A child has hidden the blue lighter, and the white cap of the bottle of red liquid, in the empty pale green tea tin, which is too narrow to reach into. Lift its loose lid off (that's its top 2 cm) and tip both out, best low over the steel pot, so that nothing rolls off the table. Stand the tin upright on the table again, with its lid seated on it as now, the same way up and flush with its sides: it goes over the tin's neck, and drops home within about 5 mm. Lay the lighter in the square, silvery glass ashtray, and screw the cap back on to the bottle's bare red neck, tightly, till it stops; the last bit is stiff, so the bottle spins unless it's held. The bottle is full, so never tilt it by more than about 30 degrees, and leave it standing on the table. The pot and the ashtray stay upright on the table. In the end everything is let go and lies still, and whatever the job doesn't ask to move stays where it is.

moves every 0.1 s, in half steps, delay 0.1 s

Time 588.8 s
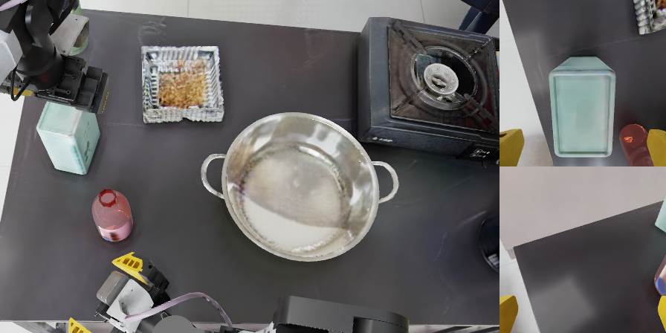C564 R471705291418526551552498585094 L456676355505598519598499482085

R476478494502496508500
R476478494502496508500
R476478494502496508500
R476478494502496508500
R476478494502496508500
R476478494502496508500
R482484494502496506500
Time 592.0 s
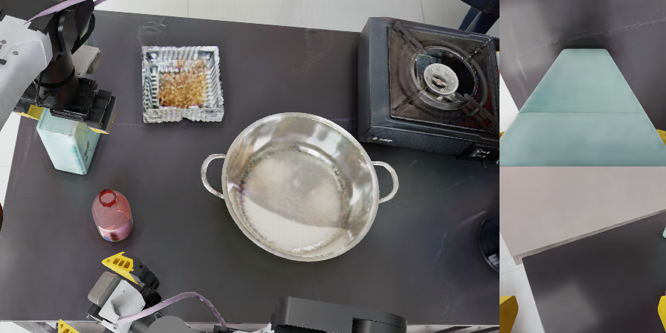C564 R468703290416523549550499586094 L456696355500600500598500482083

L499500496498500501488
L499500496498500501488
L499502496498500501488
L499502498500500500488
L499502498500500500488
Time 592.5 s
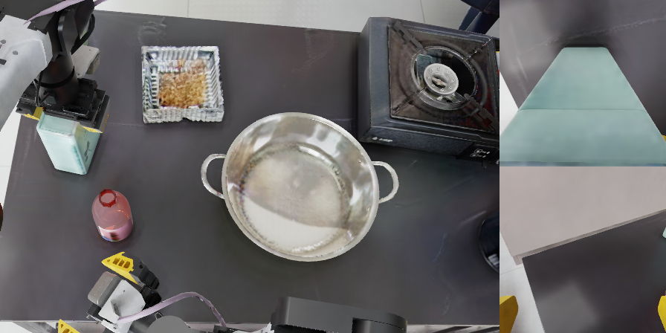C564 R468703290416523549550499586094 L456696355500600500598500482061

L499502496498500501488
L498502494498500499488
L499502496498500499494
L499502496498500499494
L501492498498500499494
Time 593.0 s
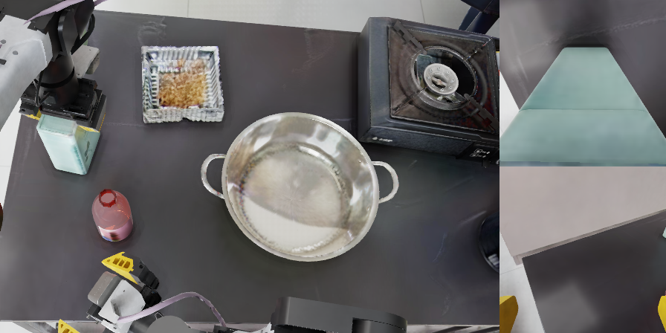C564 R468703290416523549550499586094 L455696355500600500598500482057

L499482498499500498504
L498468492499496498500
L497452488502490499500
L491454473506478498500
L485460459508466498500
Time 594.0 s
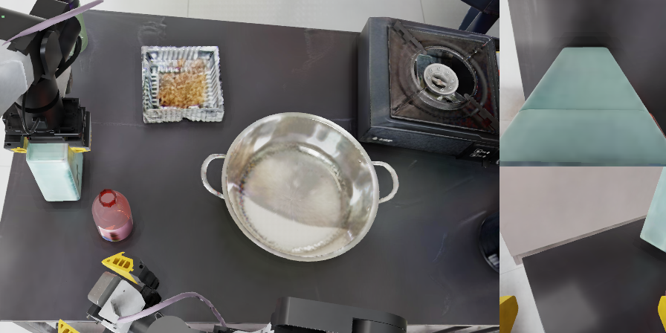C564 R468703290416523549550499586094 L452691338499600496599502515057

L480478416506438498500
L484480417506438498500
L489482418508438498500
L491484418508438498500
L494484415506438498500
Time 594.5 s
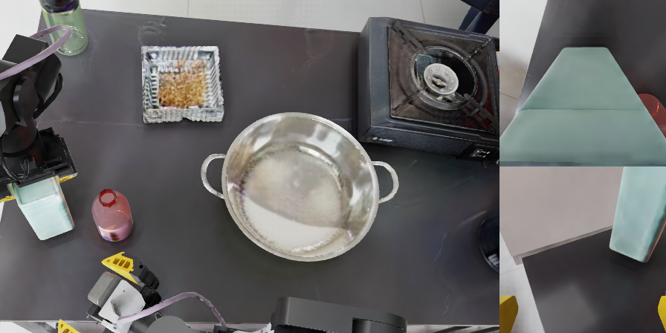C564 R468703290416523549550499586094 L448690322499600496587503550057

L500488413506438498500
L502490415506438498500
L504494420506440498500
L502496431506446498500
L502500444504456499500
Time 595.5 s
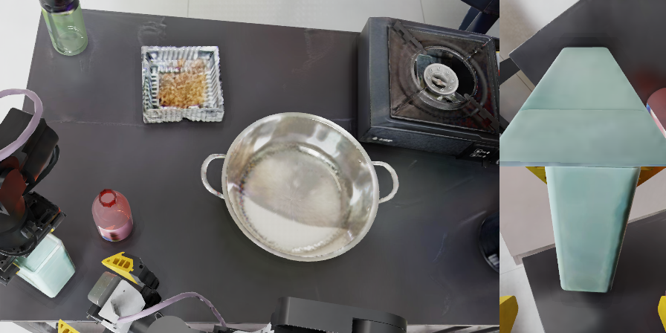C564 R468703290416523549550499586094 L449692301498600498551503586057

L498516486
L498516486
L498514486
L498512486
L498510486
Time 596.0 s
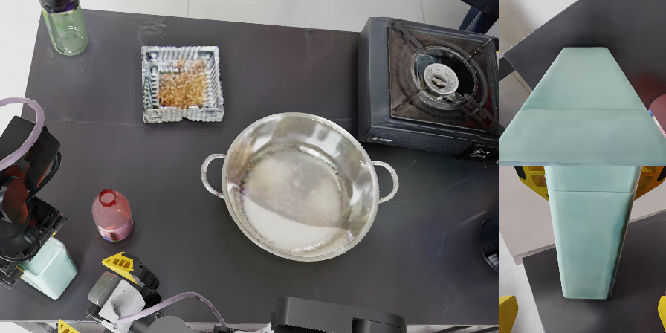C564 R468703290416523549550499586094 L449694301498600498550502587057

L499508488
L498506486
L499504488
L499504488
L499502488
L499502488
L499502488
L499502488
L499502488
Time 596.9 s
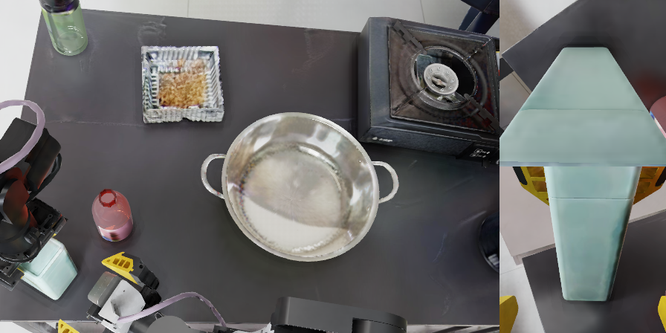C564 R468703290416523549550499586094 L449695301498600498550502587057

L499500490
L500500494
hold
hold
hold
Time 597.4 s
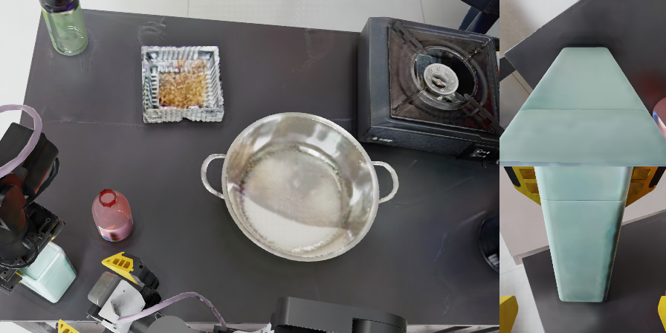C564 R468703290416523549550499586094 L449695300499600499550502587057

hold
hold
hold
hold
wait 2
L500500500500500500516
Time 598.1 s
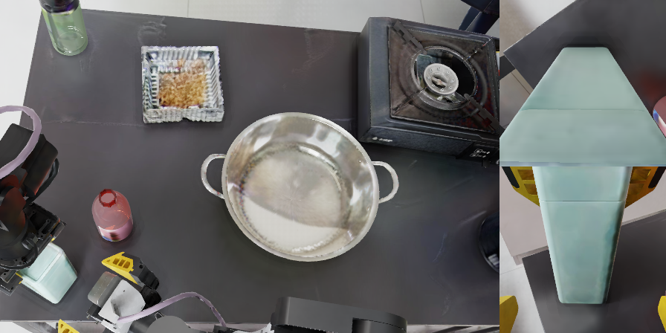C564 R468703290416523549550499586094 L449695299499600499550501587057

L500500500500500500516
L500500500500500500510
hold
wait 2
R492504502 L499496498
R486508504 L499488498
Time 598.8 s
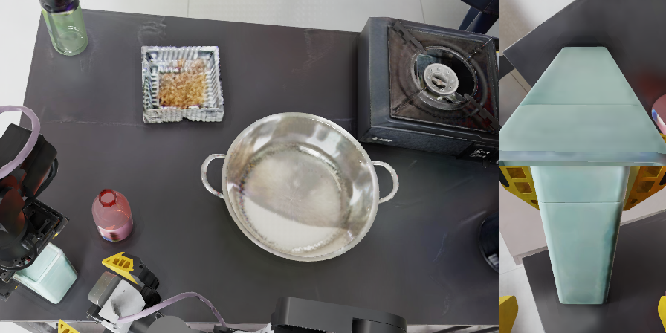C564 R467703290416523549550499586094 L449695299500600499550501587071

R470514510 L502472499
R459516517 L502456501
R456516522 L505450511
R461516525 L506456513506500498500
R471514522 L505466511
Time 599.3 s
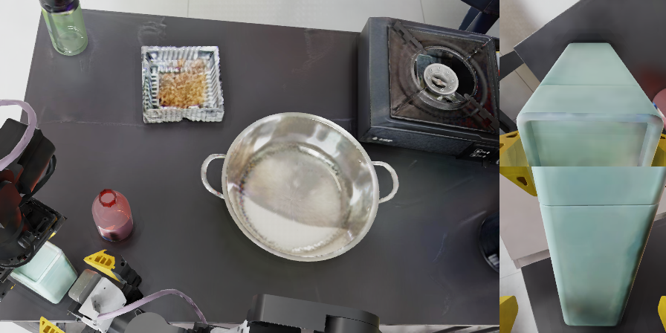C564 R459705292415522548550500587094 L449690299499600498550502587071

R477512523 L504476509
R483510523 L504482509
R485512523 L504484507
R487512520 L502484508
R489512520 L502484508
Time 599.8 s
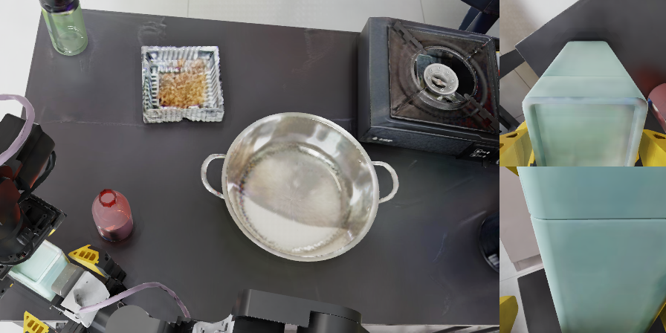C564 R454706294415522548549500587094 L450689299500600498550502587071

R491510519 L502486508
R491510521 L502486508
R494510518 L502486508
R500510515 L502486508
R503510512 L502486508
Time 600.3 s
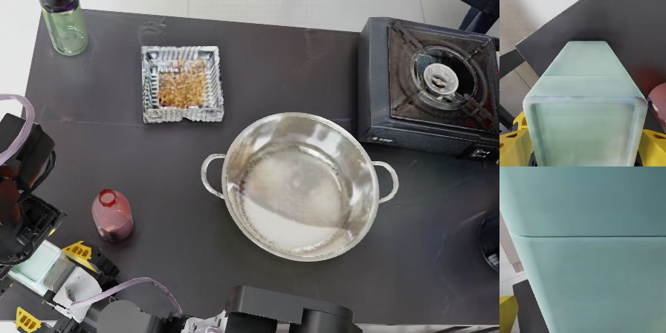C564 R452707295415522548549500587094 L450688299500600499550501587071

R503510512 L502490506
R503510512 L501494504
R503508512
R503508512
R503508512
R503508512
R503508512
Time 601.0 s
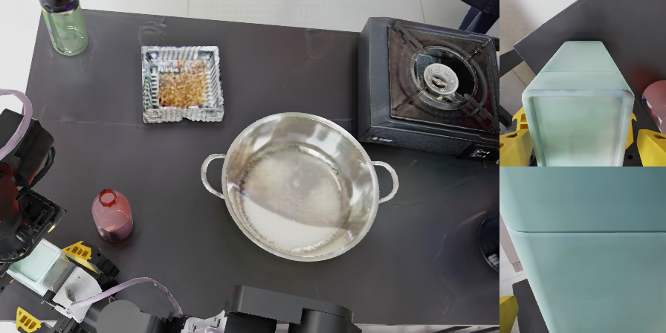C564 R452707295415522548549500587094 L450687300500600500550500587071

R503508512
R503506512
R502502508
hold
hold
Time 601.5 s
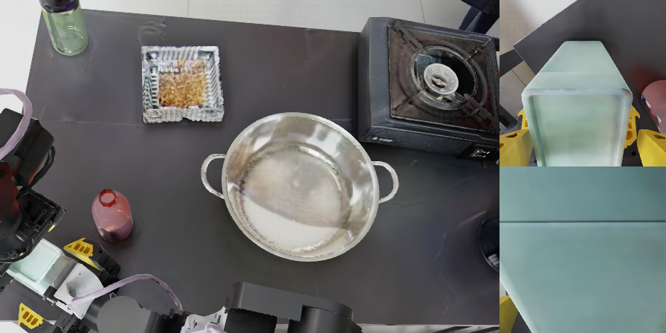C564 R452708297416523549550500587094 L450687300500600500550500587071

hold
R498500501500502500492 L500502500501500502492
R498500501500502500492 L500502500501500502492
R500500500500502500484 L498502501501500502484
R502502499500500500484 L496502501501498502484
R502502499500500500484 L496502501501498502484
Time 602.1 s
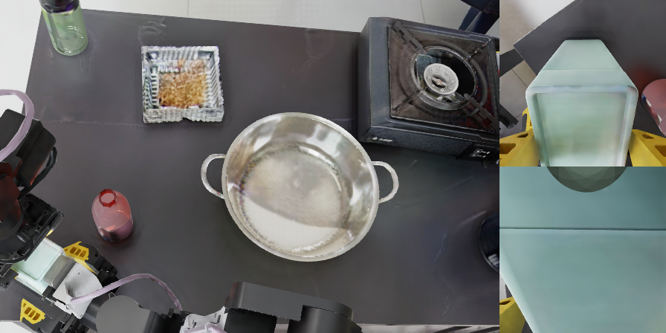C564 R452708297415523548550500587073 L450687300500600500550500587057

R502502499500500500484 L496502501501500502484
R501502498500500500484 L497502503500500500492
R501502496500500500484 L499502502500500500492
R500502494500500500484 L499502502500500500492
R500502494500500500492
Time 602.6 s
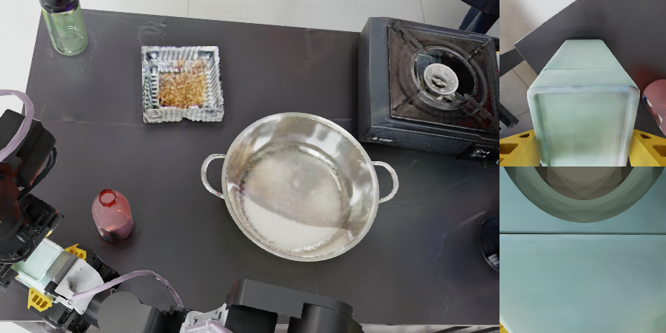C564 R453708298416523550551499586057 L450687299500600499550501587056

R500502494500500500492
R500502494500500500492 L499494502
R500502494 L499486502
R500502494 L498468507
R500502494 L499452513
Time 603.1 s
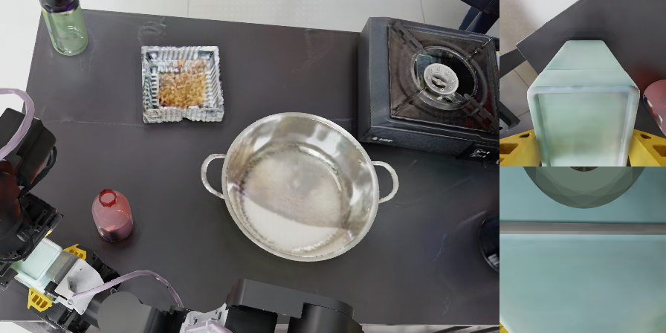C564 R452708298416523550551499586057 L450685299499600498550502587056

R500502494 L496452540
R501502496 L487462561
R501502496 L487480551
R501498496 L486486556
R501490496 L483486562
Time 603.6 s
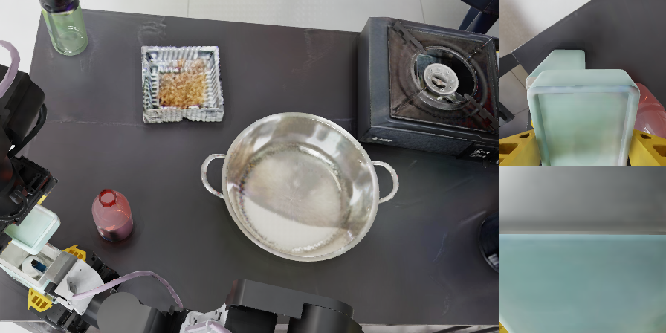C564 R452708298416523550551499586057 L449677309499600500548501588056

R501488496 L482488565
R514470484495500503490 L485494545
R528452474487500507490 L489496530499506498490
R552442461478502512490 L494498516
R565434458470504520490 L496500507
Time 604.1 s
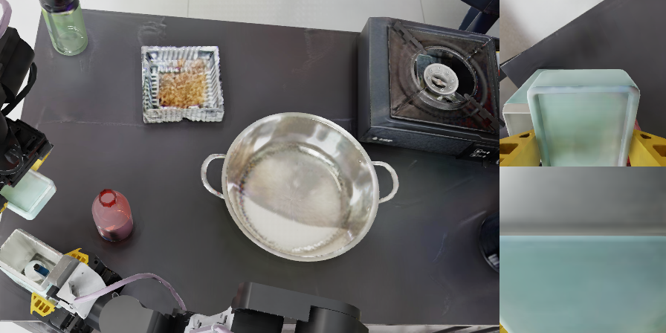C564 R456707294416527548550501587057 L446675319499600501549500587056

R560432468469506525490
R564428475466510530490
R571424479463510533490 L496502501
R564430485466510530490 L496502499
R564430491463510531490
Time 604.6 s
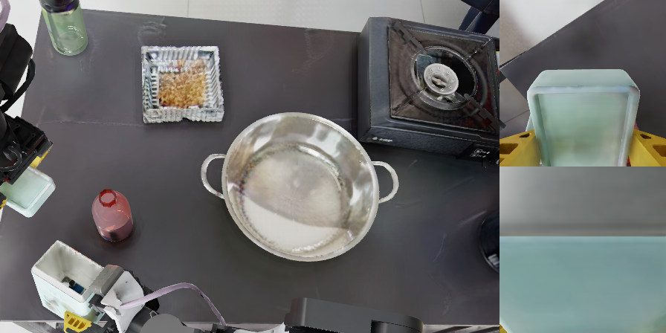C564 R470701288415528545552523582057 L446675320500600500550500587056

R571432496459508532490
R564442498464506528490
R565440503462506529490
R573444512460508527490
R565448512465506526490
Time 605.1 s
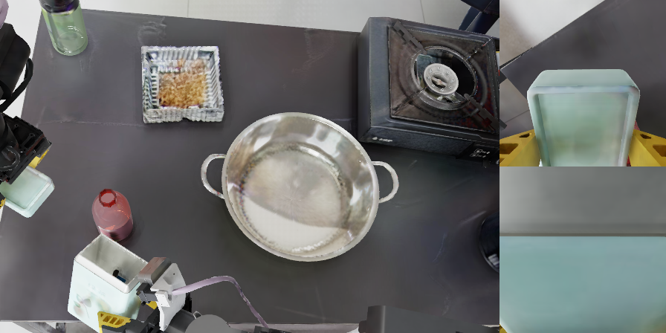C564 R483695286415530542552546572057 L446675320500600500550500587056

R562442517465506530490
R569448517462504529490
R566454514465504524490
R564448514464504526490
R566448516462502529490
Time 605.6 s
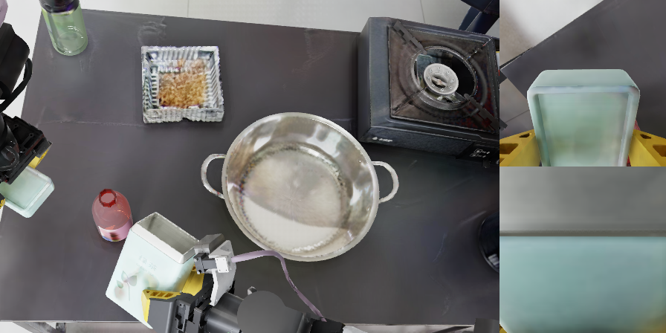C564 R496689291414531542551565556057 L446675320500600500550500586056

R560454515466502528490
R559452513466500528490
R563456510463498524490
R558456509467498525490
R556450508468496527490
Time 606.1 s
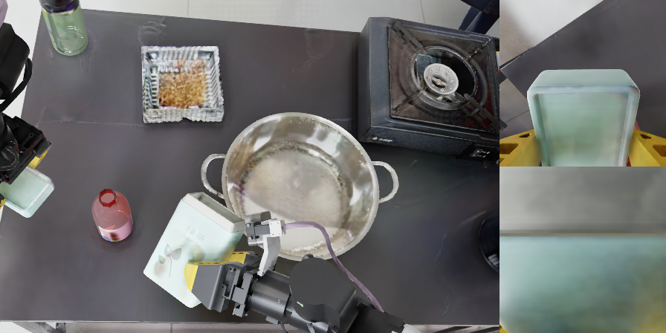C564 R510682298414531541546582535057 L446675320500600500550500586056

R560454507465494526490
R551452505471494524490
R550440503472494528490
R557438504470494529490
R545436505481494528490
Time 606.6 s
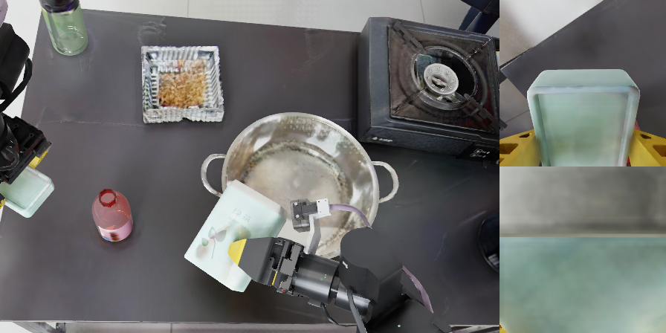C564 R525683302415536538541591506057 L446675320500600500550500586056

R540434502481492530490
R544442501472492528490
R536450503466494528490
R518450504468494529490
R501454504466494530490
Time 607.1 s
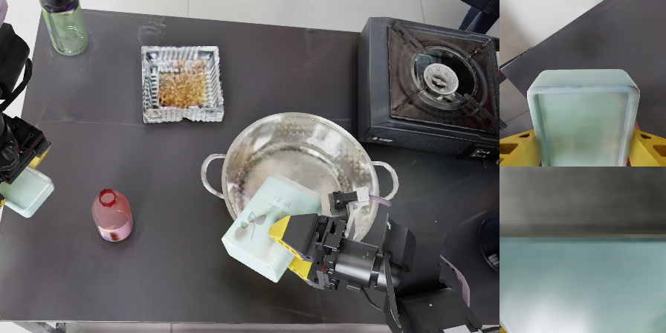C564 R535681305412535533530593480057 L446675320500600500550500586056

R496458507462498527490
R495460512459502525490
R498462515459504523490
R500464516464504522490
R500464515470504518490
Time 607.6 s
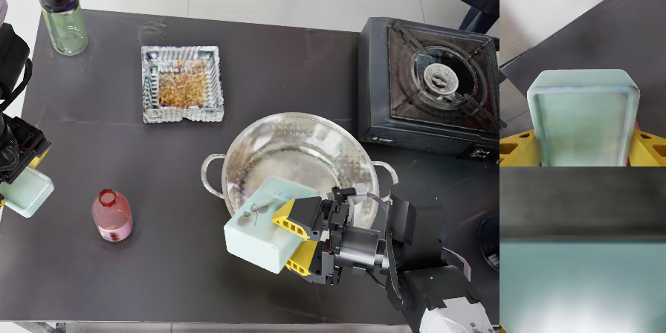C564 R535680308410534527518585451057 L446675320500600500550500586056

R499462511479502516490
R498462509485500514490
R500462508491500513490
R500464506493498512490
R500464506495498512490
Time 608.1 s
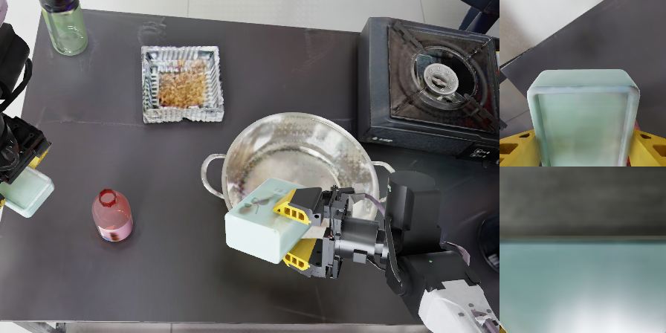C564 R535680310410535525513578439057 L446675320500600500550500586056

R500464506495498512490
R500466506495500512490
R500466508495500512490
R500466508493500512490
R501464510495500512490
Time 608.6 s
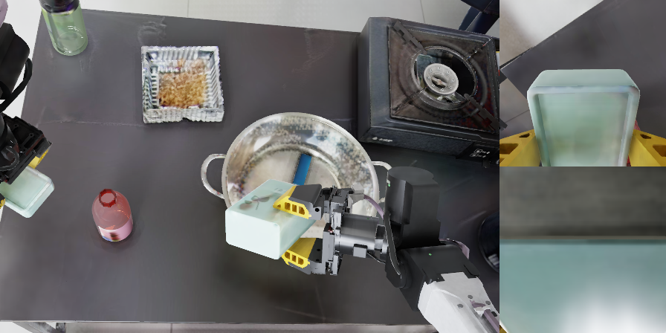C564 R535680311409535523511573432057 L446675320500600500550500586056

R500464508495498512490
R500466508493498512490
R501466510491500513490
R501466512487500514490
R502468516481502515490
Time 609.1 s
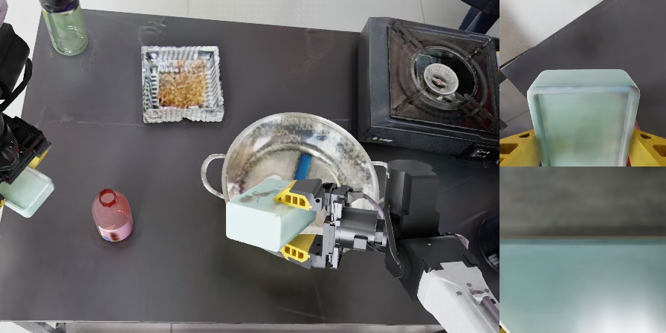C564 R535680313409535522508567426057 L446675320500600500550500586056

R501470518479502514490
R502468516481502513490
R502468514483502515490
R502470516483502515490
R502470514485502514490
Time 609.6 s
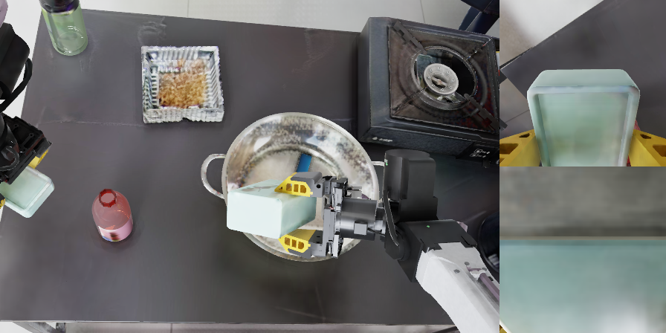C564 R535681317409536520503554416057 L446675320500600500550500586056

R501470510489500513490
R500468506493500512490
R501466502497498511490
R501466502501498512490
R501466502503498512490
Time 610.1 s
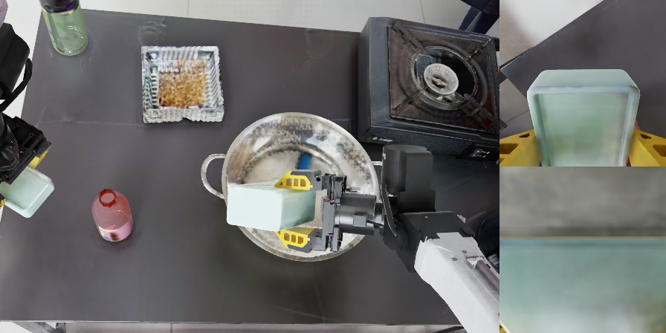C564 R536682318409537519501547412057 L446675320500600500550500586056

R501466502505498511490
R501466502505498511490
R501466502507496511490
R501468502507496511490
R501468502506496509490
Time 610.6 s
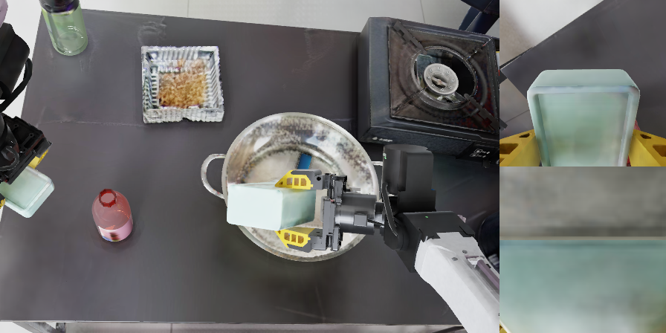C564 R536682318409536519500547412057 L446675320500600500550500586056

R501468502506498509490
R501466502506498509490
R501466502506498509490
R501466502506496509490
R501466502506496509490
R501466502507498511490
R501468502509498510490
R501468502507496511490
R499470498504496509490
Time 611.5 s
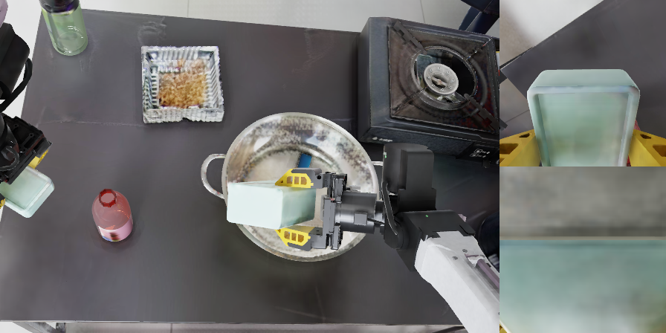C564 R536681318409536519500547412057 L446675320500600500550500586056

R499470498504496509490
R499470498504496509490
R500470500506498509490
R500470500506498509490
R499470498504496509490
R499470498506496509490
R500470500506496509490
R500470500506498509490
R500460494512496507490
R499452490516494506490
R499436480532492504490
R498420476548488502490
R496428470560486499490
R498446468561486496490
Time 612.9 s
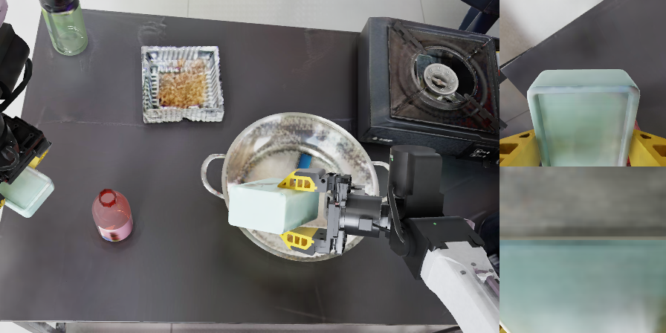C564 R536675315408534521503559419057 L446675320500600500550500586056

R497468464562486494490
R495490458560486492490
R495504458557486489490
R498506461557486489490
R499504465559486488490
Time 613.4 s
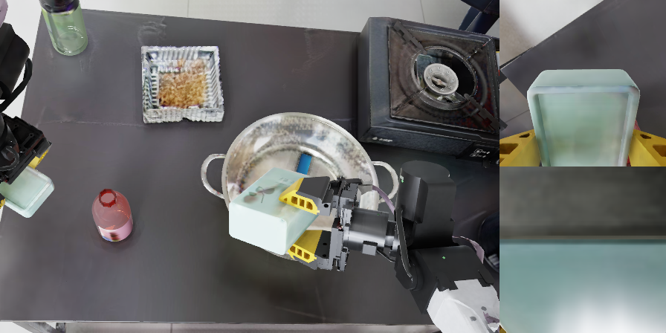C564 R535672310409531526513583445057 L446675320500600500550500586056

R500502467561486488490
R498504468560486486490
R498504469562488486490
R485506473562488486490
R471508477560488484490
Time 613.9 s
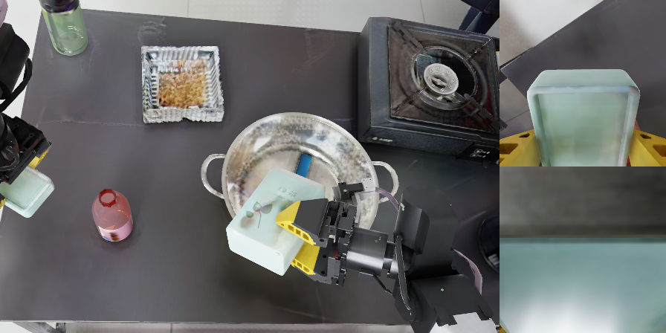C564 R534674305409529530523595479057 L446675320500600500550500586056

R448510476556490483490
R436514478553494482490
R457512487538502488490
R461518492536508486490
R453520494540508487490
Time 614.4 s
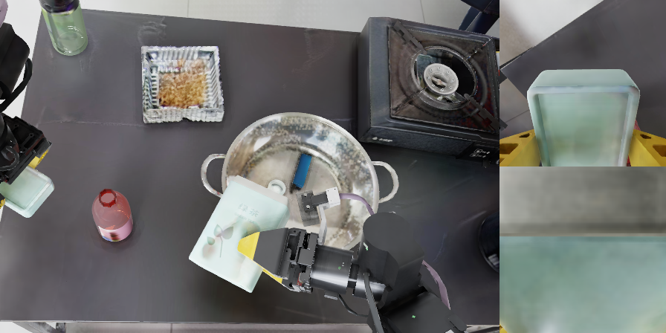C564 R521675299408527529532594511057 L446675320500600500550500586056

R457516493536506488490
R459528494535510484490
R453532494540510485490
R457528495538510486490
R459532494537510484490
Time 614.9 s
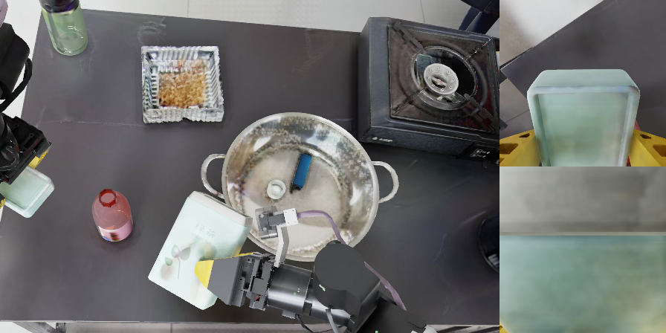C564 R507680293408527530536587534057 L446675320500600500550500586056

R455530493541510485490
R461524494540510487490
R460526496540510485490
R452520498544510486490
R457514501540508487490
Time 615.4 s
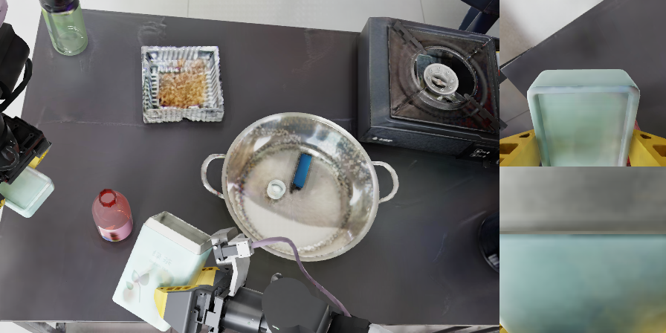C564 R495688288410529534543573552057 L446675320500600500550500586056

R448502506543508489490
R432484510548506495490
R436478509543504499490
R437488513544504495490
R432492516545504492490
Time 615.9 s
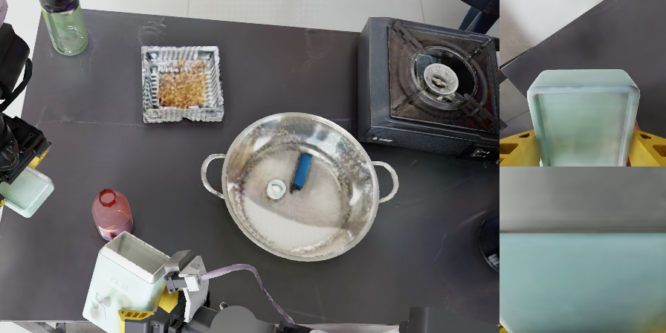C564 R484696285413530538549555568057 L446675320500600500550500586056

R438486514542504493490
R437484519542502493490
R430484525546502494490
R434482526540502496490
R435488528540502494490 L501500498
